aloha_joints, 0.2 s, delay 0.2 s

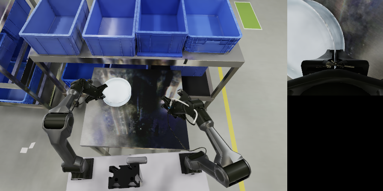R joints 18 67 -55 16 56 50, 252 -172 189, 36 36 -86, 52 68 51, 36. L joints -3 110 -78 -24 53 -21, 408 210 74, 19 -31 -93, -47 80 -37, 3. Camera -97 -35 965, 49 -2 -87, -4 -100 0
[-0.056, 1.912, -1.367, -0.411, 0.925, -0.362, 0.04, 0.309, 1.163, -0.966, 0.276, 0.977, 0.871, 0.43]

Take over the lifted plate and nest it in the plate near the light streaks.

[-0.051, 1.947, -1.323, -0.435, 0.867, -0.320, 0.00, 0.309, 1.163, -0.966, 0.276, 0.977, 0.872, 0.44]
